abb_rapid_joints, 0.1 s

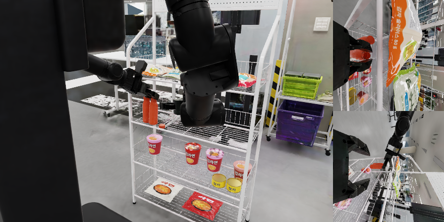R joints 5 -23 37 -63 -14 -34 22, 376 -21 -45, 60 77 -20, 79 -62 0, 84. L joints -8 16 -29 -64 32 5 16, 554 202 -106, 83 -2 -55, -1 -100 3, 25. Camera -474 -554 278, 78 52 -34, 55 -83 0
T_ROB_R: MoveAbsJ [5.1,-22.6,37.4,-62.6,-14.2,-33.6,21.7], vmax, fine, tool0;
T_ROB_R: g_MoveTo 84.2;
T_ROB_L: MoveAbsJ [-7.7,16.4,-29.3,-64.0,32.0,5.4,16.1], vmax, fine, tool0;
T_ROB_L: g_MoveTo 24.7;

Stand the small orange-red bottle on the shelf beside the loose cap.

T_ROB_R: MoveAbsJ [5.1,-22.7,37.7,-62.5,-14.3,-33.6,21.5], vmax, fine, tool0;
T_ROB_R: g_MoveTo 85.2;
T_ROB_L: MoveAbsJ [-9.1,15.7,-29.4,-61.0,31.7,4.5,15.1], vmax, fine, tool0;
T_ROB_L: g_MoveTo 0.0;
